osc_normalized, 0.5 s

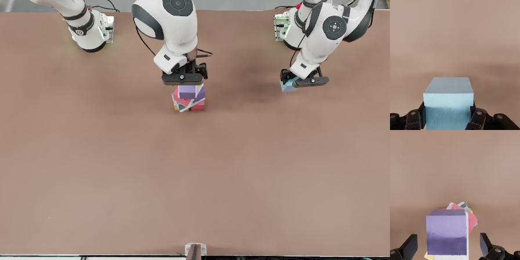R 403 -24 270, 2 1 -100, 0 -100 -1, 86. L 308 418 118, -8 0 -100, 8 -100 0, 53. Camera 856 27 1053, -33 -2 -94, 0 100 -2

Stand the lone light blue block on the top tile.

[0.253, -0.199, 0.113, 0.000, 0.001, -0.031, -1.00, 0.011, -0.314, 0.165, 0.000, -0.001, -0.020, 0.70]
